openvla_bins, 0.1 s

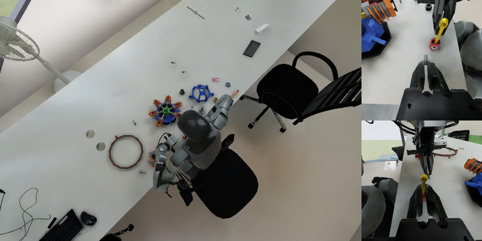R 35 102 1208, -78 61 10, -58 -78 25, 5. L -34 134 1212, 51 -27 81, 69 69 -20, 6. Camera 1235, -1 -30 -95

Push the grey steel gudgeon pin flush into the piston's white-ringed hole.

128 128 128 128 128 128 0 130 128 129 128 129 131 0
